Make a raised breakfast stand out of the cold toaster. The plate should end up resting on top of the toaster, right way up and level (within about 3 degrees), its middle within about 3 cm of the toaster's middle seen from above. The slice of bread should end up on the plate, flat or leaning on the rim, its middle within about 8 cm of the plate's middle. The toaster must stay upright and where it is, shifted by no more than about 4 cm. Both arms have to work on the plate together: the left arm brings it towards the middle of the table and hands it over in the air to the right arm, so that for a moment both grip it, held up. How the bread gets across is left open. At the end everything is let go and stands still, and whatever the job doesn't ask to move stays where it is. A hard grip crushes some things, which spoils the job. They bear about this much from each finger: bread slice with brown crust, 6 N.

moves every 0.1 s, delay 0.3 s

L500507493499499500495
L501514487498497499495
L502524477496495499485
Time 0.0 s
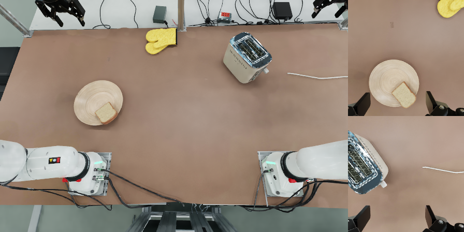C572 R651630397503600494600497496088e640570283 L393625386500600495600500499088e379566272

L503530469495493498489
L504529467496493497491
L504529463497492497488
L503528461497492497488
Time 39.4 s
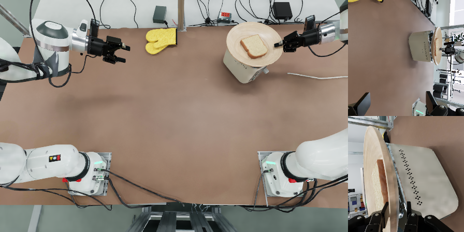C572 R634683408414550507550586495031e654588308 L442659378586551507550414505088e380566269

R517489500
R530480498
R540473495
R544463493499499500525
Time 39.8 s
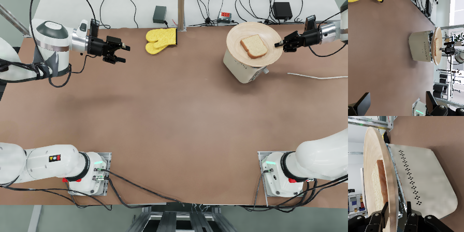C572 R635683408414550508550586495031e655588308 L442659378586551507550414505088e380566269

R544456492498499500525
R534458493497500500538
R524464495496500500525
R511477496496500500513
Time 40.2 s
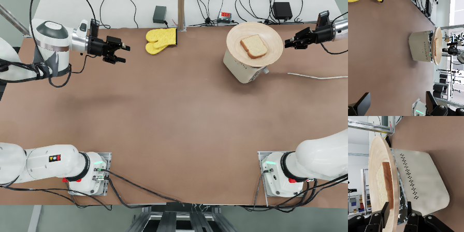C572 R646676408414550509550586497039e658588307 L442659378586551507550414505088e380566269

R502488496496499500500
R497496496496499500500
R496498496495500500500
R496499497495500500500
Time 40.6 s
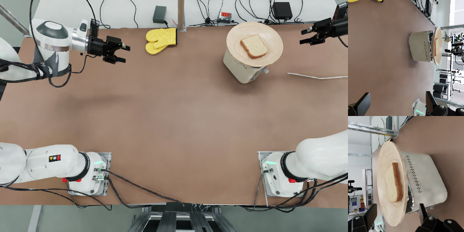C572 R655666408414550510550587498070e661587305 L442659378586551507550414505088e380566269

R496499497496500500500
R496498498497500500500
R497498499
R498498499
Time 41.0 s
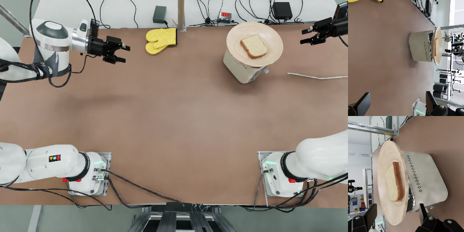C572 R655665407414550509550587497070e661587305 L442659378586551507550414504088e380566269

R500499500
hold
hold
hold
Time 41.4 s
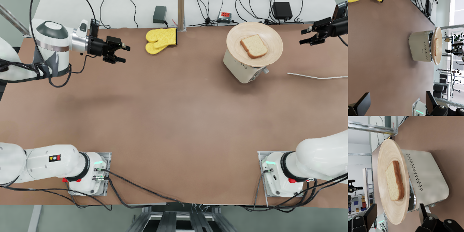C572 R654665407414550508550587495070e660587305 L442659378586551507550414504088e380566269

hold
hold
hold
hold
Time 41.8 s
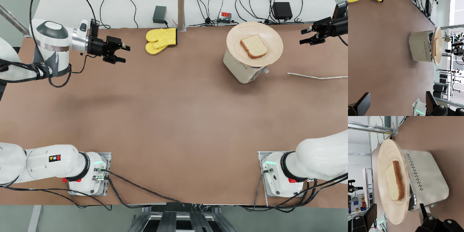C572 R654665407414550508550587495070e660587305 L442659378586551507550414504088e380566269

hold
hold
hold
hold
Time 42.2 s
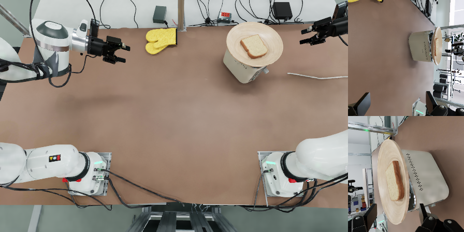C572 R654665407414550508550586495070e660587305 L442659378586551507550414504088e380566269

hold
hold
